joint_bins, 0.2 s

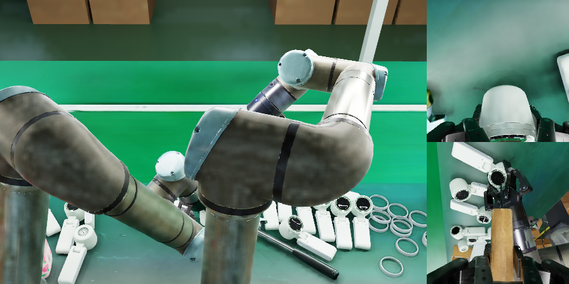R joints 68 -79 89 -66 -55 -137, 500 -109 278, -22 70 -68, -96 -27 3, 30. L joints 45 -70 128 -175 -90 -16, 491 -76 32, 32 -30 -90, 48 87 -12, 59. Camera -336 -81 962, 78 0 -62, 0 -100 0

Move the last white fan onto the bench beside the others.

128 129 128 128 128 128 0 128 128 128 128 128 128 69
